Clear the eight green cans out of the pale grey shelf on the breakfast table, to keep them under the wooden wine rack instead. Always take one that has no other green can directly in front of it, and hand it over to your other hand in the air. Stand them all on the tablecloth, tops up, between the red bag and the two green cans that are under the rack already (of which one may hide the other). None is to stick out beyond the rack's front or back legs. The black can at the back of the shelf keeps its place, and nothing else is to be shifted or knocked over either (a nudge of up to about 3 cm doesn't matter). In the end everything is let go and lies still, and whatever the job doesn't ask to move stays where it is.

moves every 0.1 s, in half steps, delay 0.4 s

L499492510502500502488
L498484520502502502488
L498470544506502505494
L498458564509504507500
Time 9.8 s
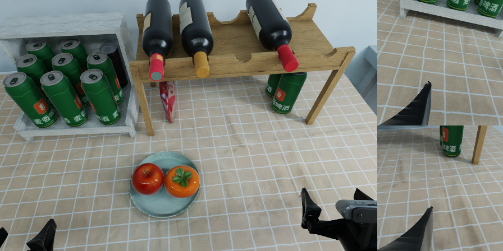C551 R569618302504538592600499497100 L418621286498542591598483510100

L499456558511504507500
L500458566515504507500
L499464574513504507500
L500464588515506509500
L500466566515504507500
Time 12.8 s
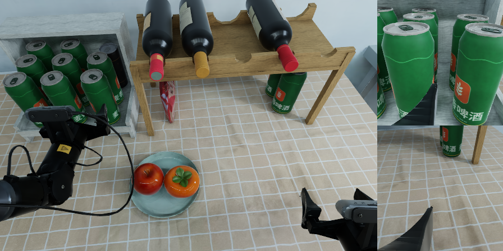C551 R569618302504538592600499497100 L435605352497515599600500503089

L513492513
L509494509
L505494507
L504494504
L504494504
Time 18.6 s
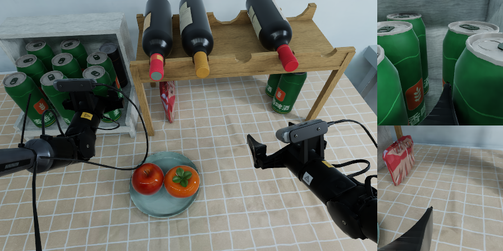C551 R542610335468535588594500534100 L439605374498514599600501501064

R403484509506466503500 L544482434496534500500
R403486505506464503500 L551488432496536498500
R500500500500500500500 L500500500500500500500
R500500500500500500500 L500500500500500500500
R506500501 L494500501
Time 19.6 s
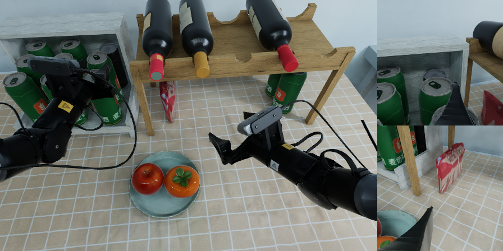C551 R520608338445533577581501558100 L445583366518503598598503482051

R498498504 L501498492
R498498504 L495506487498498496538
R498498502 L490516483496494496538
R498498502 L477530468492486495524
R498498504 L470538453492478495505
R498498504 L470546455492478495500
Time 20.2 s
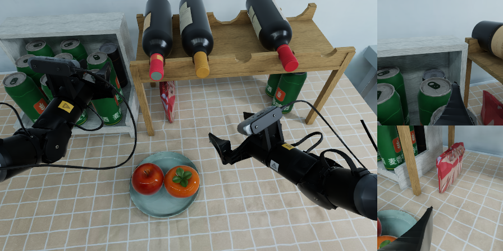C551 R520608338445533576581501558100 L446583366518503598598503482057

R498498502 L473546465494480495500
R498496502 L478542474496484496500
R498496502 L486528483498490496500
R498496504 L491530487498492498500
R498496504 L493530491498494498500
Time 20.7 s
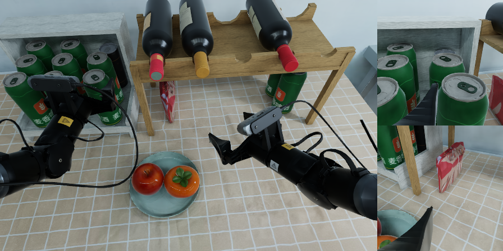C551 R520609338445533576581501558100 L441591360507509599600501492088

R498496502 L495530491498494498500
R498496502 L495528491
R498496504 L497524492498496498500
R498496504 L497516492
R498496502 L497516492498496498500
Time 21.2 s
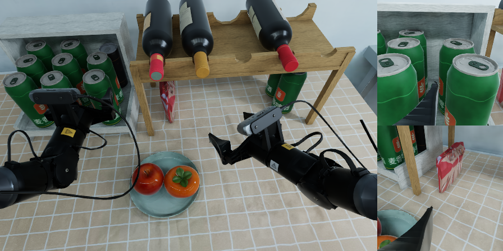C551 R520609338445533576581501558100 L439597358501510599600500499088

R498496502 L497518492
R498496502 L497520492
R498496502 L497516492
R498496502 L499510492
R498496502 L499506492
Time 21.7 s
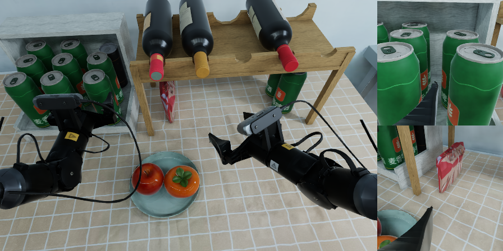C551 R520609338445533576581501558100 L438600358499511599600500501088

R498498502 L499506494
L501506494
L501506494
L499504492
L501504492
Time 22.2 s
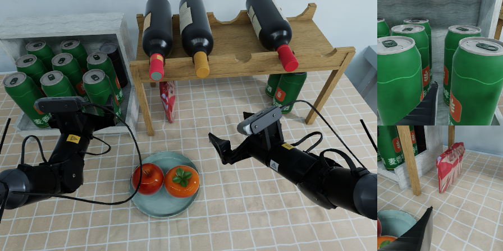C551 R520608338445533576581501558100 L438602357498512599600500502088

L501504492
L499502492
L499504494
L499504494
L499502494
L500506502
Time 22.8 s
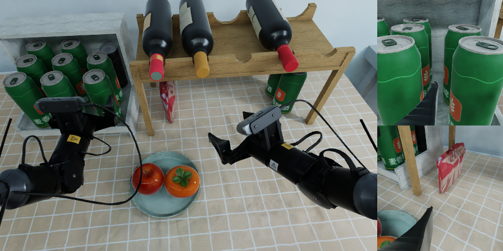C551 R520608338445533576581501559100 L438602357498512599600501502088

L501508512
L501512532498498498500
L502510546
L502510544
L501514536
L501512530
L502510526
L500508522
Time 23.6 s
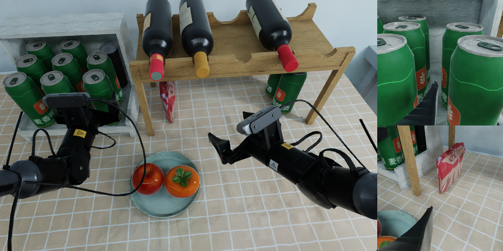C551 R520608338445533576581501558100 L439604363497512599600500503088

L500508518
L501506512
L501506510
L501504512
L499504514
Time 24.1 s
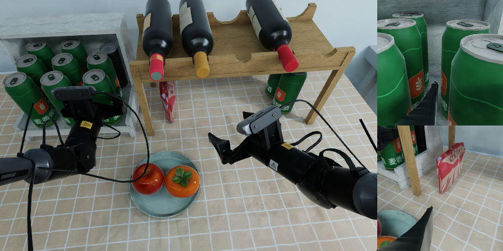C551 R520608338445533576581501558100 L439606369497512599600501503088

L499504508498502496462
L498502502498502496462
L500502500498502496476
L502502498498502498486
L504502498498502498486
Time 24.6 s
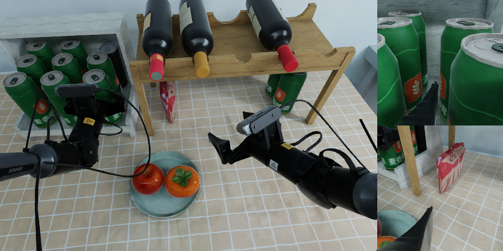C551 R520608338445533576581501558100 L439607372497512599600501503081

L504502498498502498486
L504502498
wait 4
R496498498 L502472502506502499490
R492498495500496500500 L503440506514500499490
R490498495 L503414508522500498490
R492498495 L503408508524500498490
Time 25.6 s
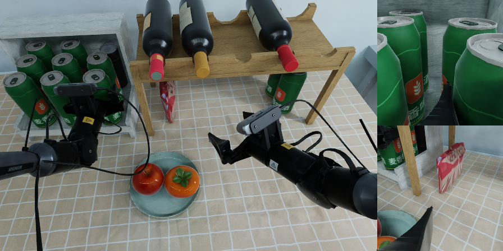C551 R520608338445533576581501558100 L439607373497513599600500503065

R476496494502490500500 L498382498526502498490
R463496492502484500500 L493354487526504498490
R463496492502486500500 L491350485528504499490
R449496489502480502500 L501358466528514499490
R437494486502476502500 L513372449526522498490
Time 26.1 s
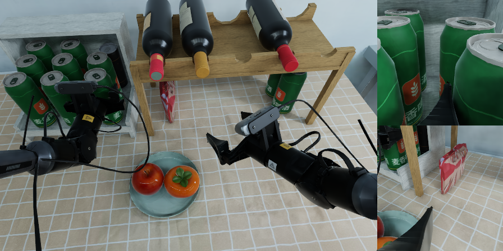C551 R518608338444533576580501560100 L440607373499515599600500501065

R441494488502478502500 L519390448522524498490
R437494486502476500500 L535404445522528496490
R433496486502476500500 L546412442522532496490
R437496486502476502500 L545416444523530494490
R435494486502476502500 L552416443525532494490
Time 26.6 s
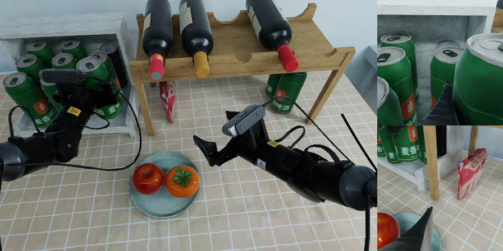C551 R509607337435531569573501568100 L442595367510514598600499490065

R433494486502474502500 L558416441525534492490
R437494486502476502500 L555418445525534490490
R439494484500476502500 L564418444525536490490
R441496484500476500500 L572418440525538488490
R447496487500478500500 L570416444525536486490
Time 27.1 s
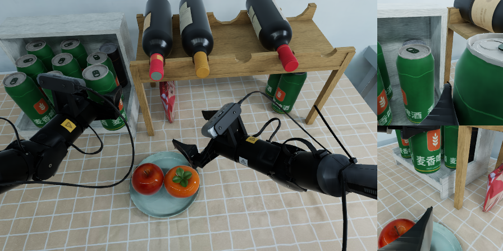C551 R496606335425529559562501579100 L451592356530517594595499470065

R455498488502482500500 L579414447523540486490
R459498488500484502500 L587416448524542484490
R465498489500486502500 L585416452524540484490
R475496492500490500500 L592414456524540484490
R481498492500490500500 L596414461522540484490
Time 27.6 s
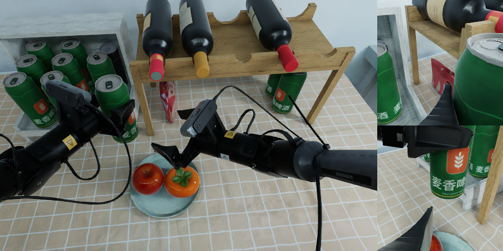C551 R484605333416528547549500587100 L462591346549518585587498450065

R485500493500492500500 L596418465520540482490
R490502495 L588426466518536482490
R497502494 L579430469516532481490
R498500496500498500460 L554432477516522483490
R498500496500498500460 L534432483516514483490
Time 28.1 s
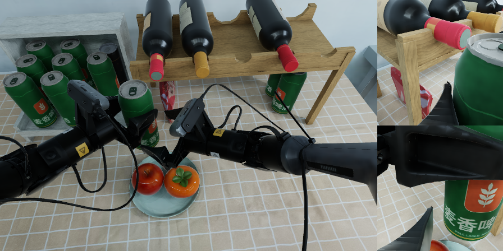C551 R478604332413526541542501591100 L477589339568516572573498432065

R498500496500498498463 L519432488516510483490
R497500494500498498482 L515432491516508483490
R495500489500496498485 L515432491516508481490
R495500491500496500485 L515432491518508482490
R495500489500496498485 L515432491518508484490
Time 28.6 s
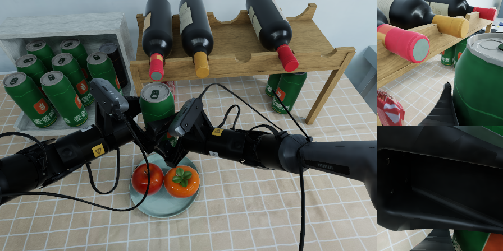C551 R478605333412526540542501591067 L487588335576516562564497423065

R514480497502502504490 L506460482513508489535
R532462503505506509490 L497486472507508493535
R538452506507508511490 L491502469504506496525
R555444517511516515490 L468516473502498500506
R568448524511524515490 L452508475504494500500
R578458529511528515490 L440498478504490498500
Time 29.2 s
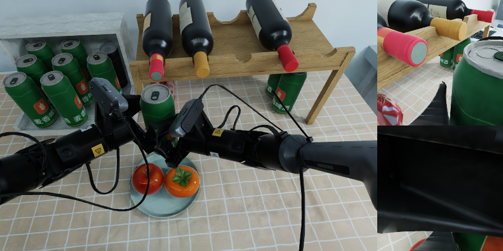C551 R479606332413529540542501591065 L487587335578513561562497422083

R579466532513532515490 L430498491504482496500
R579468534515534513490 L424502501504476496500
R573466531515534513490 L423504509506474497500
R569476535517534514490 L422502517506470497500
R563488536517536516490 L424502523506468497500
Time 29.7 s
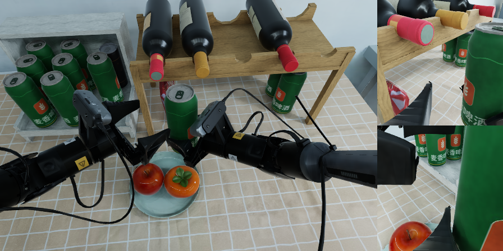C551 R492608336420530552555502584065 L479590331575515565566497425098

R555492533519534514490 L432500522506470497500
R552500541517534512490 L433502524506470497490
R549504551517536510490 L433504524504470496490
R543502552517534510490 L435504524504472498494
R543498560517534510490 L437506524504472498500
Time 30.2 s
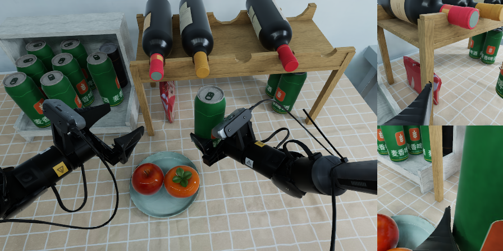C551 R506614341435529570573501568065 L464593334561515578579498439098

R542494568517534508490 L437510524502472498500
R539488574517534508490 L439514524502472498500
R536472584519534508490 L439514524502472498500
R538460590521534508490 L441514525502472500500
R537452594522534506490 L442512523504472500500
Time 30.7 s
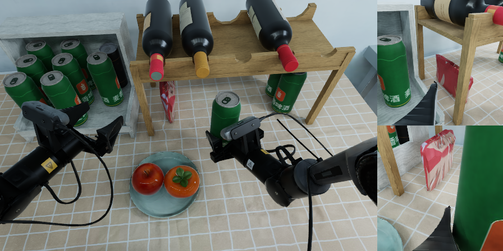C551 R517625350454530584588500548065 L452594339545513588589498455089

R537448594520534506490 L442510523504474498500
R541446596518534506490 L444508521504474498500
R543444596518534506490 L446508521504474498500
R535444576518526504490 L458502516504480500500
R533442575518524504490 L456500518506480501500
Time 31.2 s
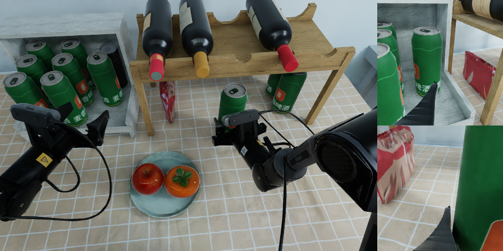C551 R524630364474528592596499527065 L441597344529514595596498471089

R535442580518526504490 L454498520506480501500
R536438592518530502490 L448498523506476501500
R533438575518524502490 L456496518506480501500
R535436576518524502490 L458496518508480501500
R539434580518526502490 L458498518508480501500
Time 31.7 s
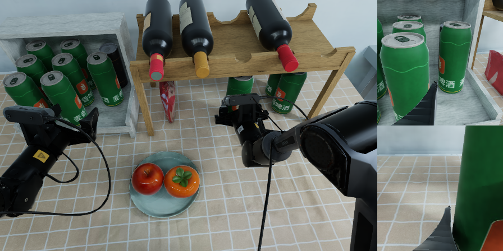C551 R531630380493527596600498508065 L432600347515515598599498485089

R540432590520528500490 L454498520506480503500
R535432572518524500490 L460496514506482503500
R539432572518524500490 L463494513506484503500
R543430576518524500490 L463496513506484503500
R548428585518526500490 L460496514506482503500
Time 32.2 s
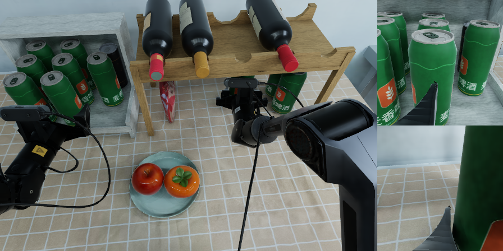C551 R536629395510526596600497491065 L425602351503515599600498497089

R540428564518520500490 L467494511506486503500
R541430558518518500490 L469494509506486503500
R541432558518516498490 L471494509506486503500
R532460541512512499490 L475494508506488503500
R524482520506508501490 L482492504506492503500
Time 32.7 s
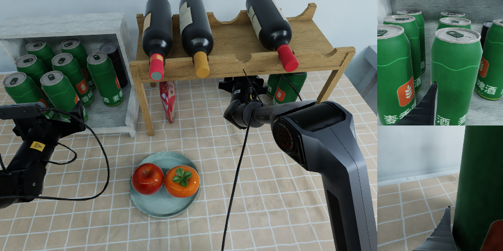C551 R543629409525524594597497475065 L419603353494515599600498506089

R516492505504504502490 L488490503506496503500
R510488503504502502490 L490490501506496503500
R508476505508500503490 L492490501506496503500
R508480505506500503490 L492490501506496503500
R506486505504500502517 L492490501506496503500
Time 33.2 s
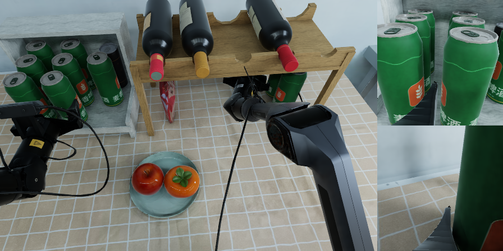C551 R548634416533526591594496467065 L416604355489515598599498511089

R504490504504500502517 L492490501506496503500
R504496502502500502513 L492490501506496503500
R502502502 L492490501506496503500
R502508502 L492490501506498503500
R500510502500500502500 L494492501
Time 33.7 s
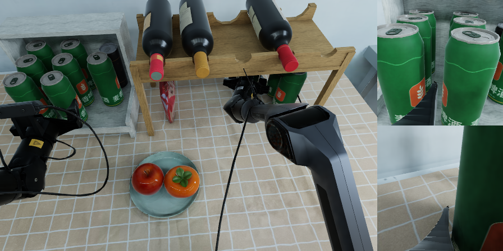C551 R548635415533526591594497467074 L415604355489515598599498511089

R500504502 L496496500
R498496504
R498492504
R500492502
R500494502
